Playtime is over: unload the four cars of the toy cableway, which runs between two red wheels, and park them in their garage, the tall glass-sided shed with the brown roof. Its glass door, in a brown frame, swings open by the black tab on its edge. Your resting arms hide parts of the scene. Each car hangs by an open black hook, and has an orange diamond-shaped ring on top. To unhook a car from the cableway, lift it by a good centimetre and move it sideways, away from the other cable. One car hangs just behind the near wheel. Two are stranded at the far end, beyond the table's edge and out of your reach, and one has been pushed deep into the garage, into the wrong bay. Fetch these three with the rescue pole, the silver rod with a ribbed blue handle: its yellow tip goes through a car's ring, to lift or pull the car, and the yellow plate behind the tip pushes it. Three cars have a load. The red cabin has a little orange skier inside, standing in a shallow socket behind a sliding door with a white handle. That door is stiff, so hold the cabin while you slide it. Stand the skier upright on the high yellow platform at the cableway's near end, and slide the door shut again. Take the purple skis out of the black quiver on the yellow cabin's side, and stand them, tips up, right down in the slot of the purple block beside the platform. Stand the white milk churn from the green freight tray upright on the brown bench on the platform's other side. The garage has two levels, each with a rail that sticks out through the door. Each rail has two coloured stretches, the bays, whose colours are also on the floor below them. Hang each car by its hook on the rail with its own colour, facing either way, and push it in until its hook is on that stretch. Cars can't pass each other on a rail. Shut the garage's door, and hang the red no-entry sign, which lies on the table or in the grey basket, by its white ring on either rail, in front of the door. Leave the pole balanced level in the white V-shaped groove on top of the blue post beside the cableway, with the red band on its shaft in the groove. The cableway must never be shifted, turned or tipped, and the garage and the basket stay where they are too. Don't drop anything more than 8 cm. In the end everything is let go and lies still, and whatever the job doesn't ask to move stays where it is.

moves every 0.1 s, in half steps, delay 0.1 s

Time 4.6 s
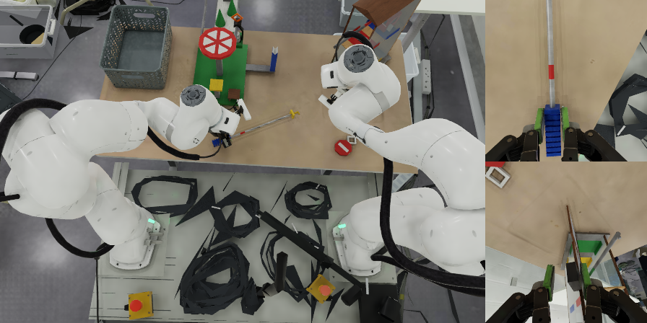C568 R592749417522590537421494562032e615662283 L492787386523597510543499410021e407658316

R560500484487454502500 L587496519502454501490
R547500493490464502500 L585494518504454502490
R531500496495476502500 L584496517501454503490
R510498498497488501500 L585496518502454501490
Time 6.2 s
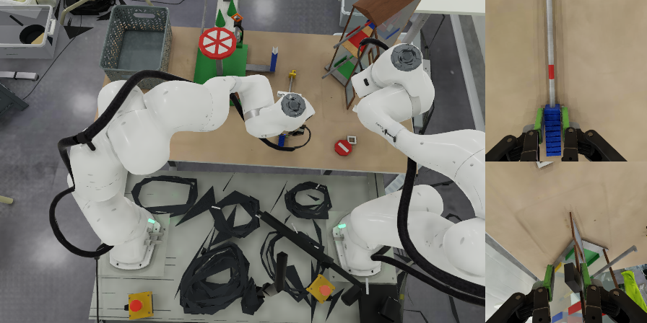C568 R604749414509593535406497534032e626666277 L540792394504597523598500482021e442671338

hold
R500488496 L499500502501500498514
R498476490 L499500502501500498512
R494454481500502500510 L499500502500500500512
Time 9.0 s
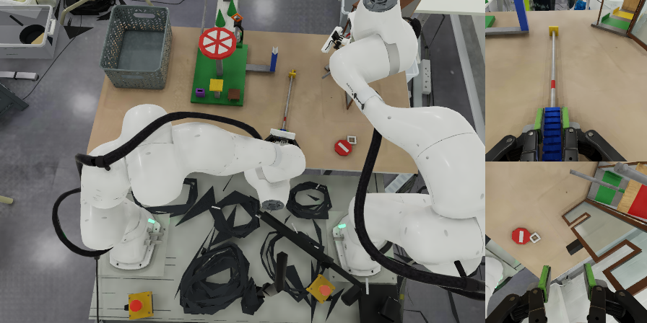C568 R591722411521596516554475580041e604662284 L540791395517540590598500482021e453674323

R493492505506546506500 L498446499
R493492505508546506500 L498436499502498501490
R494494506509548505500 L496438500
R493492505507548504500 L496442498
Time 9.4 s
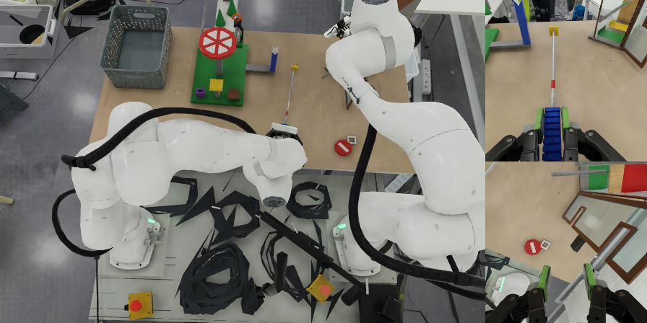C568 R590721411522597514579474556041e601661286 L541780396517539590598499482021e447670322

R493492505507546504500 L497444496502500501490
R495492509507546504500 L496456498
R494494506509546505500 L496472500
R492492507510546503500 L496492498
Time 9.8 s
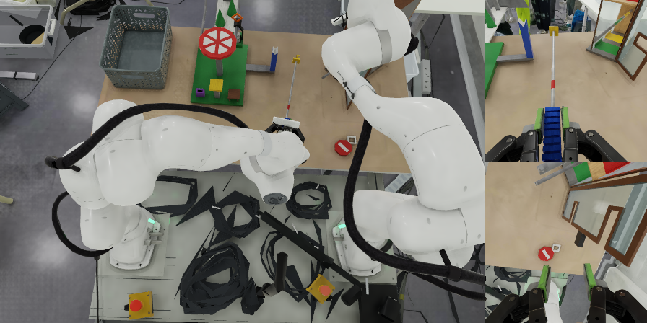C568 R588719412523597511594475524041e599661288 L540769395517538591598500481021e441667321

R492492507508546502500 L498496499
R492492507508546502500
R492492507510548503500
R494490508511548501500
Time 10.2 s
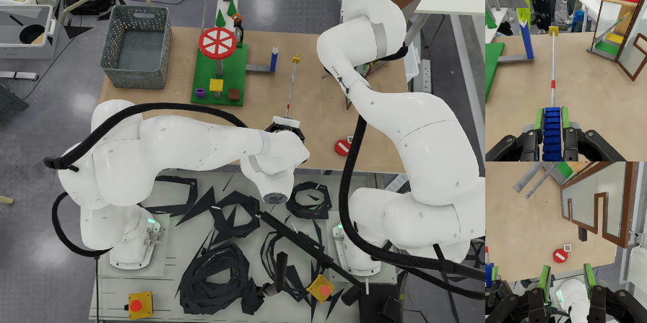C568 R586717413524596510597477490041e596661290 L540769395517538591598500482021e440666321

R490492506509548500500
R491492509511548501500
R493492510511548501500
R492492507510546498500
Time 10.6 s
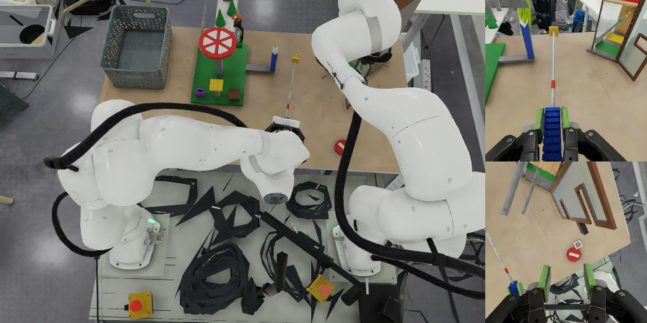C568 R584715414527596508587480455041e594661293 L540769395517538591598500482021e440666321

R489492508510546498500
R490490510511546497500
R493490510511544497500
R490490510511544497500
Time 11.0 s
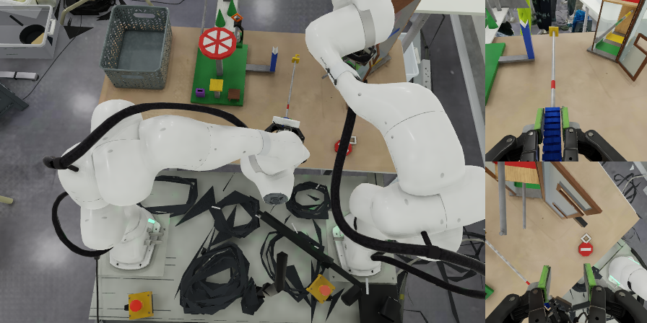C568 R582713414530595506567484427041e592661296 L540769395517538591598500482021e440666321

R492490511512546495500
R493490510510548494500
R490490510510546494500
R490490510511546497500
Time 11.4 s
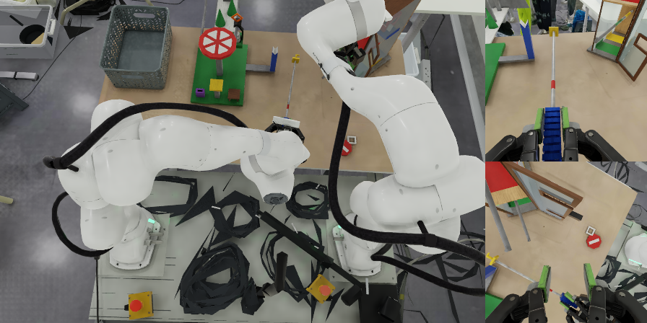C568 R579712415534594503538489408041e590661300 L540769395517538591598500482021e440666321

R490490510511546497500
R491490509512546495500
R492488511512546495500
R493492510508534498500
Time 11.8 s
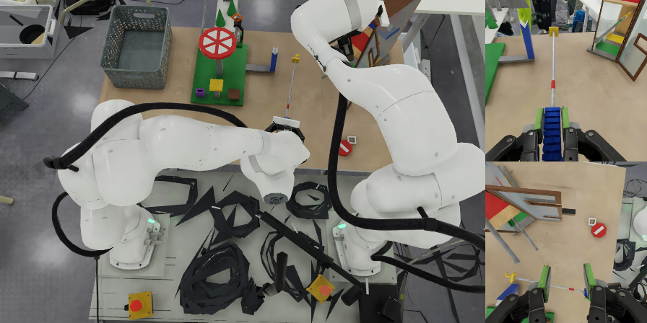C568 R577710417536593499505497400041e590660306 L540769395517538591598500482021e440666321

R496494507505522498500
R502498505504510497500
hold
R503500504
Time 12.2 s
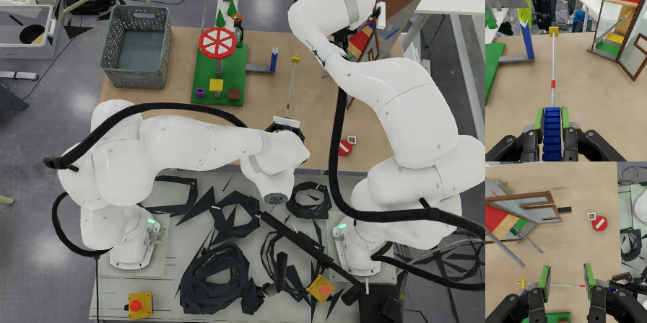C568 R576709417537593497492500400041e591660309 L540769395517538591598500482021e440666321

R504500505
R504500505
R503500504
hold
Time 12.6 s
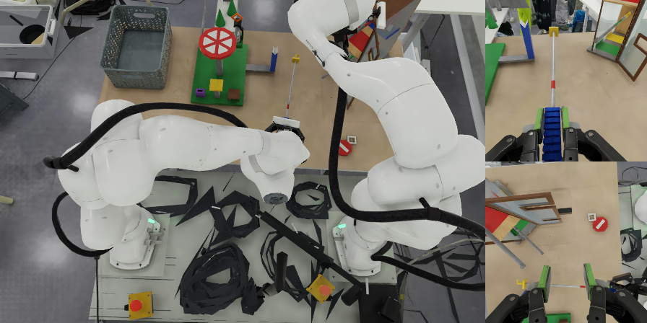C568 R576709417537593497492500400041e591660309 L540769395517538591598500482021e440666321

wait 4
L486488518504500505490
L471478534510502512490
L441454564517506523490
L422442583523508530490
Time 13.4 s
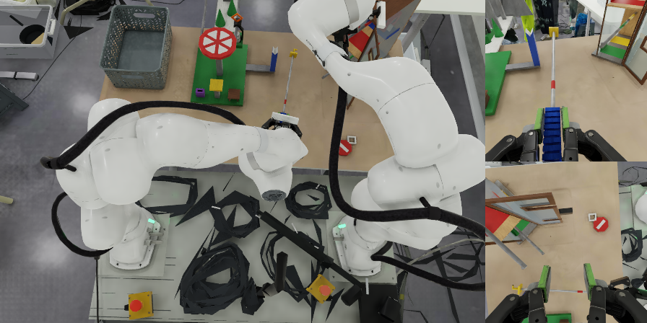C568 R576709418537593497492500400041e591660309 L536765400515535593598508481021e437665322

L411430595523508533490
L416432594522508535490
L421428589521504534490
L424424589516500533490
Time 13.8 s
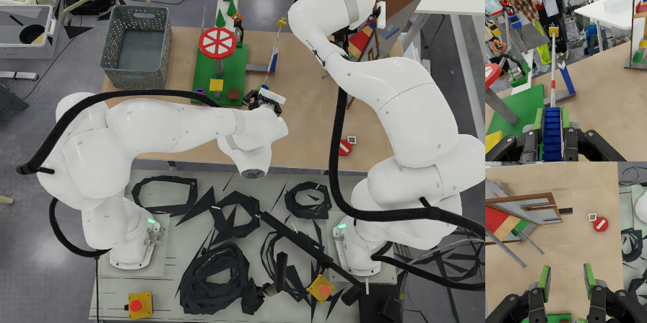C568 R576709418537593497492500400041e591660309 L518751420512522597592535481021e426661323

L427418586513494534490
L430414585509490534490
L434412585509488534490
L436410586509486534490
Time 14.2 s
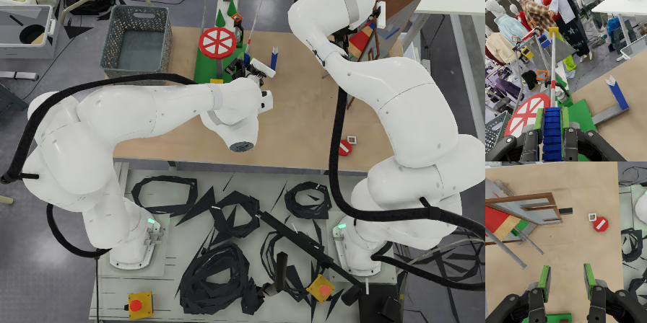C568 R576709418537593497492500400041e591660309 L503733438501514599580559490021e416659323

L433416587507486533490
L433422587505486534490
L434442594502486535490
L437456602499486536490
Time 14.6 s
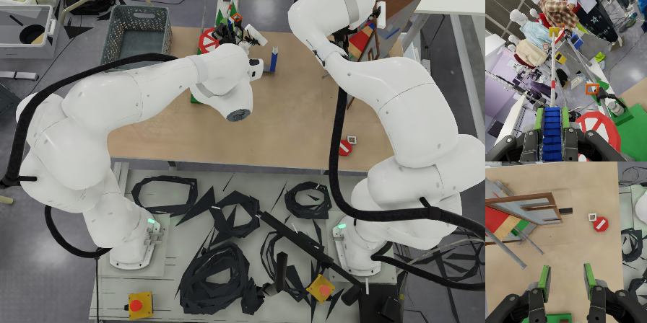C568 R576709418537593497492500400041e591660309 L488716457487508599563578502021e414659325

L440488613496484537490
L439502619494484537490
L445518620491484534490
L450520620491486529490
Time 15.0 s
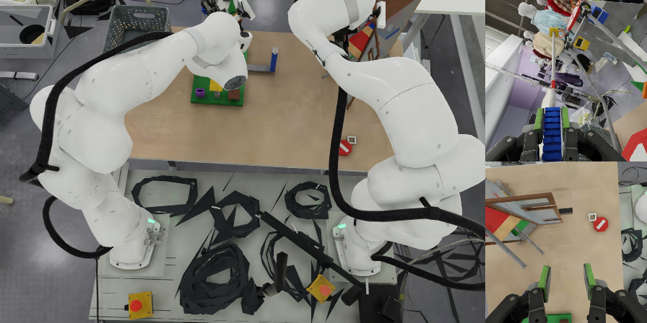C568 R576709418537593497492500400041e591660309 L473713479473506596539592505021e421662333

L472516608494490520490
L489516598496494512490
L505508568
L506504548
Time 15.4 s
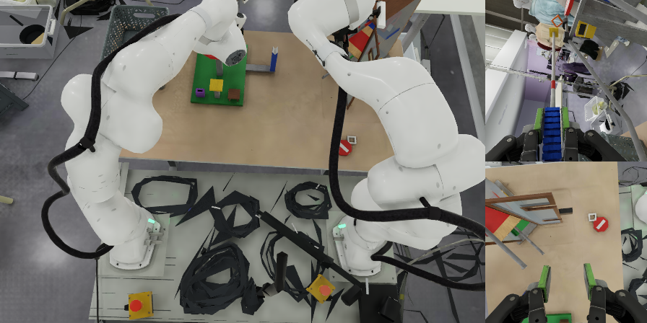C568 R576709418537593497492500400041e591660309 L467716500466505594526596504021e432669345

L503500520
L503498506
hold
hold
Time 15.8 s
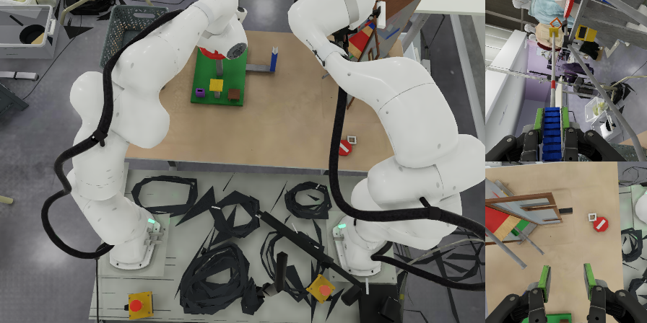C568 R576709418537593497492500400041e591660309 L468717505466505594526596504021e435672349

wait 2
L502502505
L502502510
L505500521
L507500529
L505498534
L503500533
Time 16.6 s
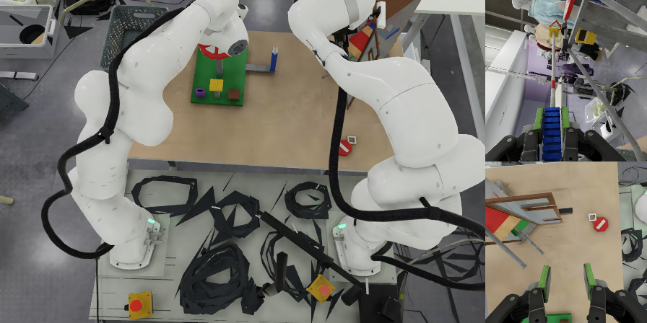C568 R576709418537593497492500400041e591660309 L469717508466505594526597504021e436674351

L505492525
L507486517
L508480506
L505480503
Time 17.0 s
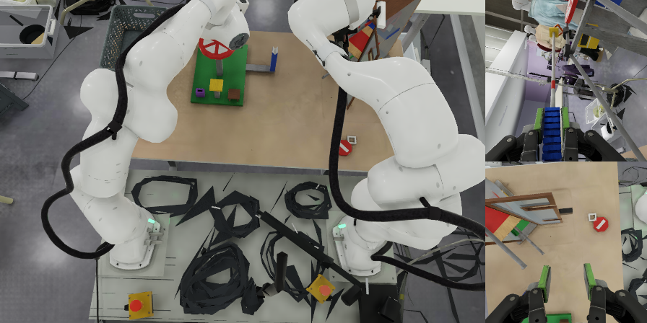C568 R576709418537593497492500400041e591660309 L470715513466505594526597504021e437676354

L500482500
L497482501
L483488502
L473494504
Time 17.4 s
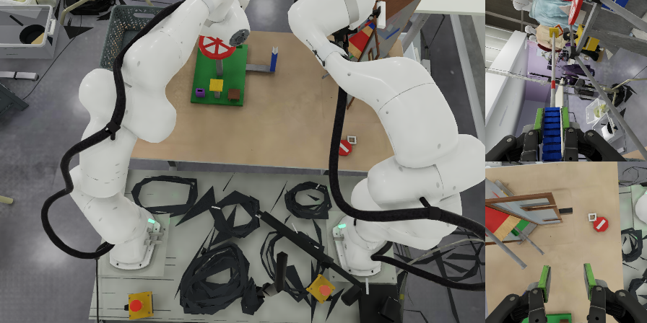C568 R576709418537593497492500400041e591660309 L469712513466506594526597504021e437676353

L461496502
L456496502
L456496502
L458496503
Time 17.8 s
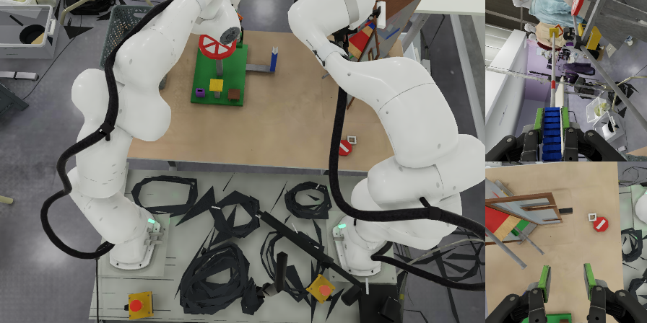C568 R576709418537593497492500400041e591660309 L461711513466506594526597503021e434674353

L470498502
L479496500
L494498499
hold
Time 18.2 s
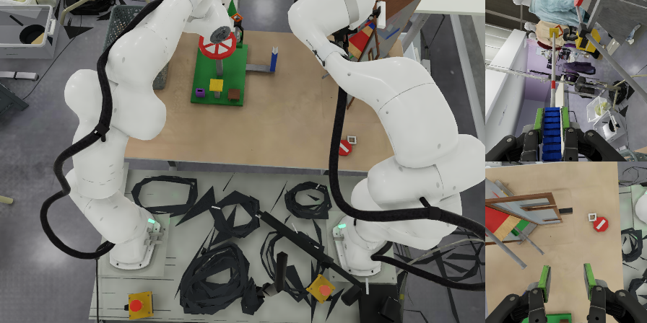C568 R576709418537593497492500400041e591660309 L456711514466506594526597503021e431673352

hold
hold
hold
hold
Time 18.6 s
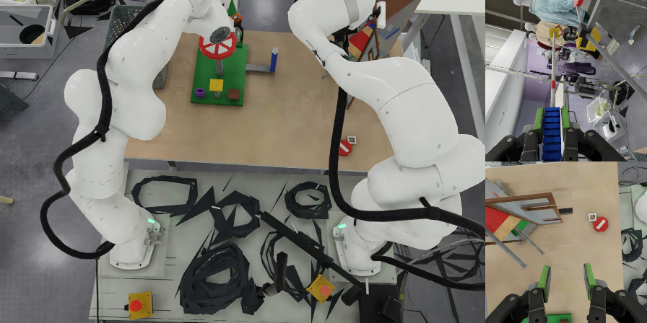C568 R576709418537593497492500400041e591660309 L456711514466506594526597503021e431673352

hold
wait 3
L500492496
L501484489503496499490
L503472477503490499490
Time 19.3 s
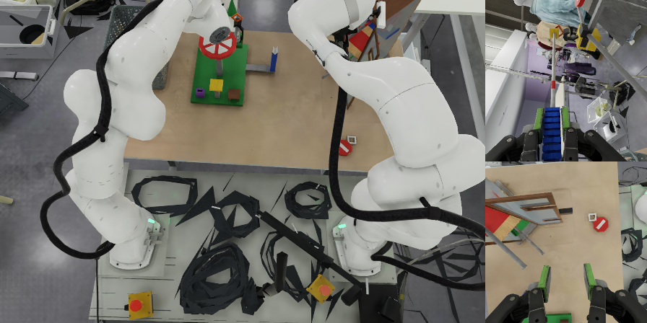C568 R576709418537593497492500400041e591660309 L456710513466505594526596504021e431672351

L506468467500484500490
L512464452499482502490
L513458441500482500490
L520460424500482500490
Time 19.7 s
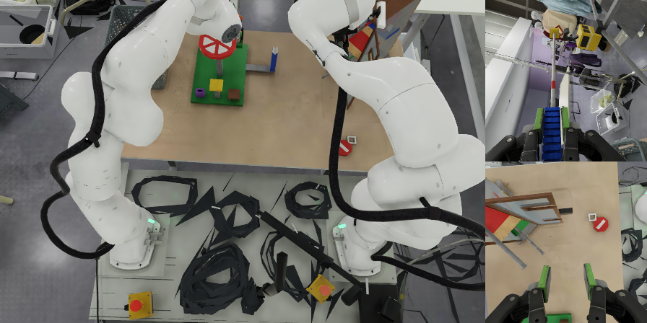C568 R576709418537593497492500400041e591660309 L457702506456503590525596509021e431670347

L524460416500484500490
L531470408499488502490
L533480404497490501490
L535490401496494498490
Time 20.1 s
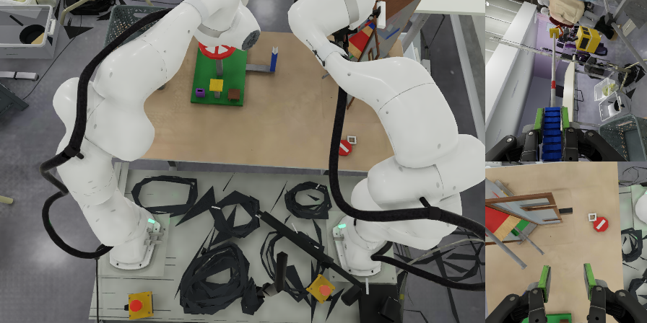C568 R576709418537593497492500400041e591660309 L463694488448503585524596512021e428666339

L537492400
L538496398
L537498395
L539498396497498501490
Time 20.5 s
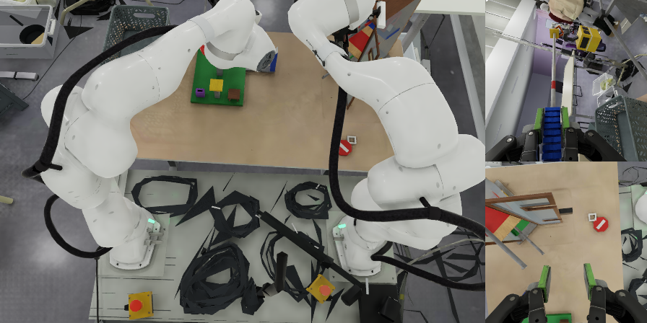C568 R576709418537593497492500400041e591660309 L471692467447504584525596512021e423662330

L539496396
L538496398496500500490
L538496398
L538496398
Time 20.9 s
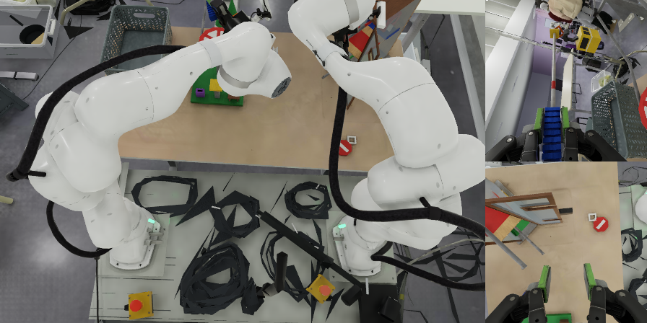C568 R576709418537593497492500400041e591660309 L480690446447505584525596511021e420660324

L540496399
L543498398496498500490
L539498396
L540496399
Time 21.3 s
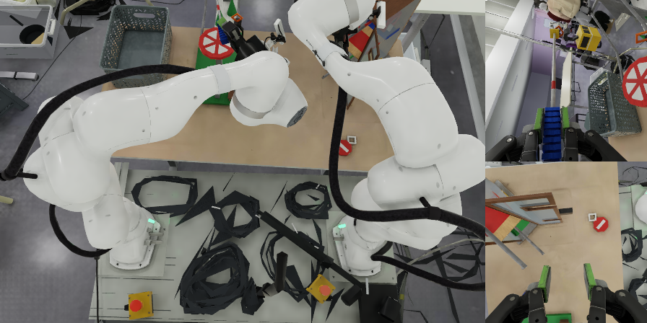C568 R576709418537593497492500400041e591660309 L489689424447506584525596510021e419659320

L541498402
L543506405
L544512408496500500490
L545524415496502500490
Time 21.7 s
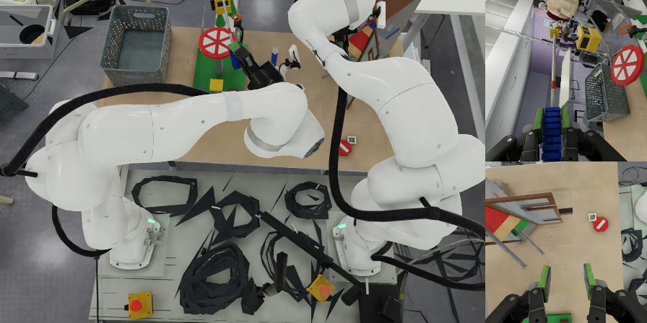C568 R576709418537593497492500400041e591660309 L497689404447506585525596509021e422660317

L544530421498504499490
L546546434500506500490
L548558439499506502490
R480506499 L548572448499508502490
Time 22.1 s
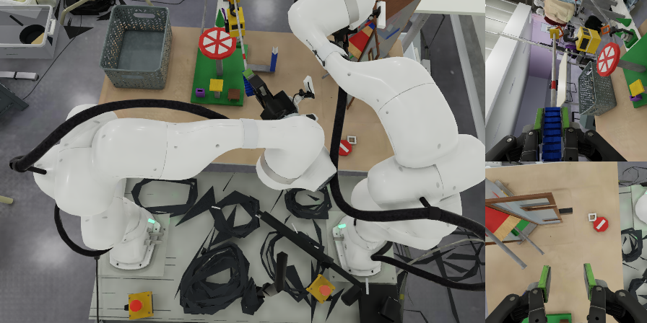C568 R576709418537593497492500400041e591660310 L507696388451507587526596507021e428661315

R459512496 L548578453500508500490
R417522494499502502500 L550588456500510500490
R395526494 L550592461499510502490
R380532500499504502500 L549594463499512502490
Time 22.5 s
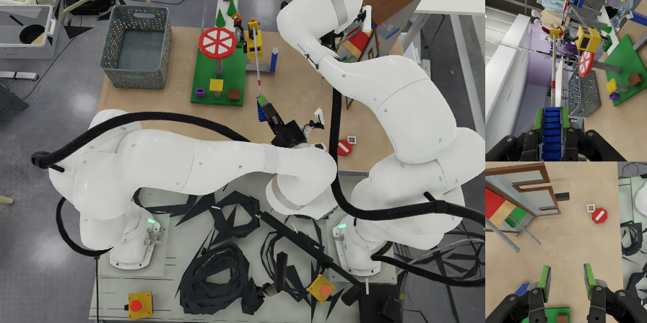C568 R564712417536593497491500400041e593660315 L517712378457506590526596506021e437665314

R382534505 L548592464500512500490
R388538520502506501500 L544582469498510499490
R390542532506506501500 L540574471499508502490
R403546546508506498500 L534558479499508502490
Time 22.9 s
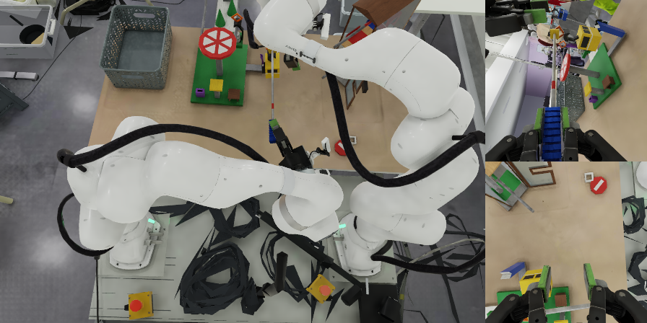C568 R540720419535594497488501401041e600665339 L526730371465505594527596504021e447669313

R412548551509506496500 L528550481500506500490
R440566558500500496500 L517534489500504500490
R463582562494494499500 L513522493
R491564547491492500500e472534531 L506512497
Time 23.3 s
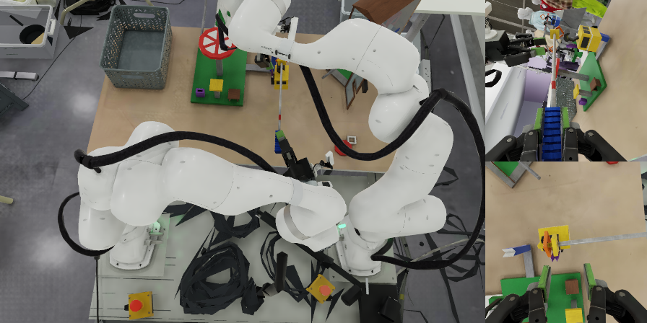C568 R524733429537593499487504401041e592676357 L531738367469505595527596504021e452673312

R497542532493492501500e480518512 L504506497
R499512511
hold
hold
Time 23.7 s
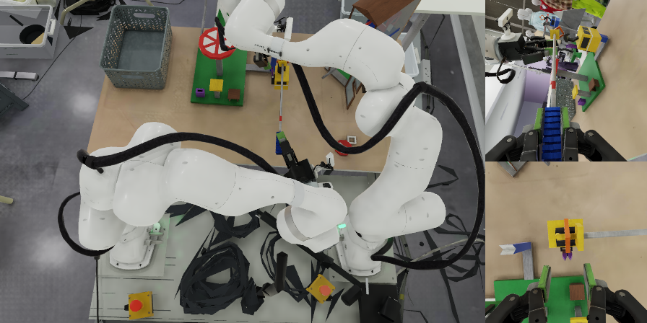C568 R524741435538593496491500400041e588681361 L531739367469505595527596504021e453674312

hold
hold
hold
hold
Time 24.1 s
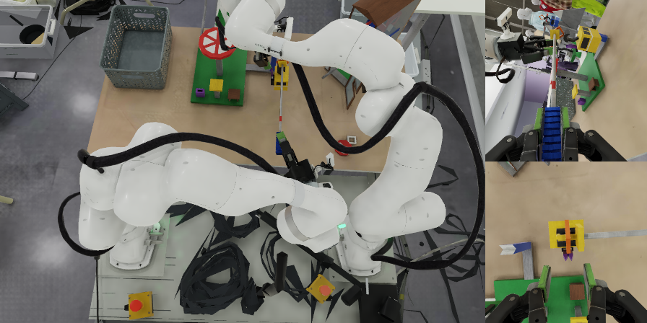C568 R524741435537593496491499400041e588681361 L531739367469505595526596504021e453674312

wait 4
R501510498501500498500
R503518499503498495500
R505536498503498490500
R507544499504496488500
R507544499502498492500
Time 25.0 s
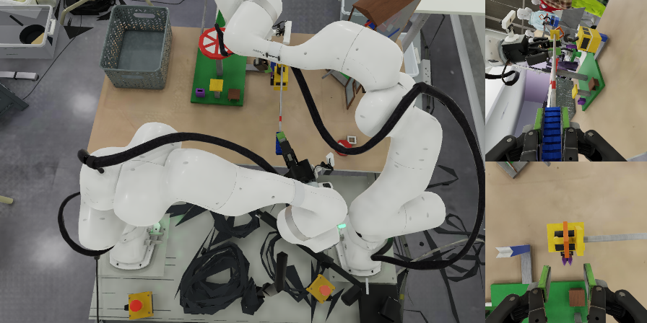C568 R525746434542591498493501400041e588681361 L531739367469505595526596504021e453674312

R508538502e498492490
R512526504e500488487
R512522499
R508514498
